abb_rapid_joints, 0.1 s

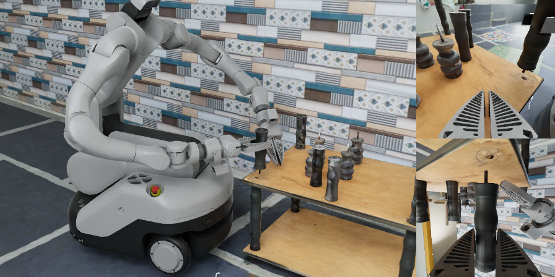R joints -66 -50 -30 -114 -148 -18 -5, 476 -9 503, 72 70 0, -70 72 1, 47. L joints 28 73 53 -110 -51 12 -20, 511 108 384, 45 -68 -57, -83 -55 0, 8. Base. Camera 870 -1616 1118, -33 88 -34, 93 36 0
T_ROB_R: MoveAbsJ [-65.7,-50.3,-30.2,-114.0,-147.7,-17.7,-4.7], vmax, fine, tool0;
T_ROB_R: g_MoveTo 47.1;
T_ROB_L: MoveAbsJ [28.1,72.8,52.7,-109.7,-51.3,11.9,-19.9], vmax, fine, tool0;
T_ROB_L: g_MoveTo 8.2;
Set_base [0.0,0.0,0.0];

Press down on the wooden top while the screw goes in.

T_ROB_R: g_MoveTo 2.3;
T_ROB_L: MoveAbsJ [28.3,72.8,52.8,-109.3,-51.1,11.5,-20.0], vmax, fine, tool0;
T_ROB_L: g_MoveTo 10.2;
